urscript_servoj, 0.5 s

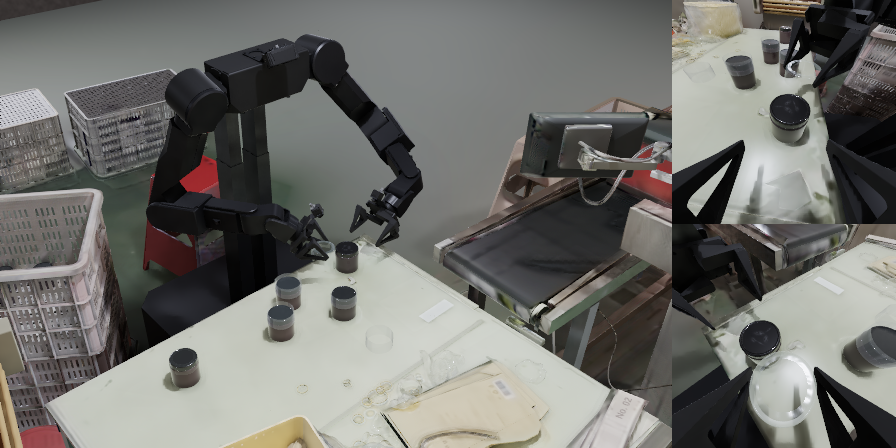R joints 16 10 23 -114 -4 22 42, 265 -12 90, 55 59 -59, 73 -68 1, 70. L joints 5 -39 -26 90 21 -62 -6, 282 129 76, 6 -89 -44, -99 -9 4, 93. Camera 1447 -1054 1251, -61 56 -56, 68 74 0
servoj([0.2846, 0.1770, 0.4096, -1.9952, -0.0666, 0.3877, 0.7310]) # right
rq_move(77) # right
servoj([0.0891, -0.6745, -0.4565, 1.5651, 0.3652, -1.0905, -0.1089]) # left
rq_move(17) # left

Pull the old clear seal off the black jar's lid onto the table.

servoj([0.4544, 0.0652, 0.3584, -2.0001, 0.1016, 0.1822, 0.5869]) # right
rq_move(111) # right
servoj([0.2711, -0.5586, -0.5161, 1.5131, 0.5061, -1.0326, -0.3707]) # left
rq_move(15) # left
